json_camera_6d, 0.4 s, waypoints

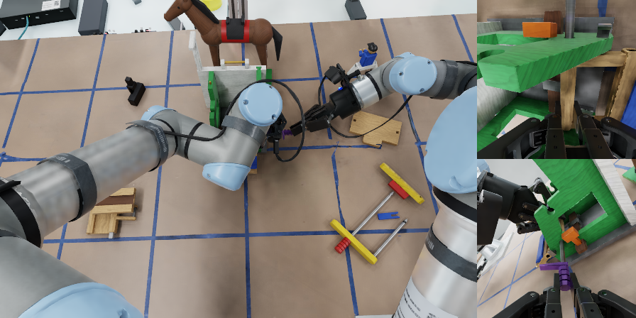R 153 -79 825, -85 47 26, 4 -42 90, 15. L -25 -70 834, -21 8 97, 0 100 -9, 16. Camera 791, -5 -40 -91
{"right": {"position": [0.153, -0.079, 0.825], "rotation": [-0.531, -0.777, -0.338, 0.045, -0.424, 0.905], "gripper": 0.015}, "left": {"position": [-0.025, -0.070, 0.834], "rotation": [0.978, 0.015, 0.208, 0.003, 0.996, -0.086], "gripper": 0.016}}

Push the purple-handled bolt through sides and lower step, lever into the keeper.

{"right": {"position": [0.135, -0.079, 0.826], "rotation": [-0.532, -0.776, -0.338, 0.045, -0.425, 0.904], "gripper": 0.000}, "left": {"position": [-0.025, -0.070, 0.834], "rotation": [0.979, 0.017, 0.203, 0.000, 0.997, -0.082], "gripper": 0.000}}
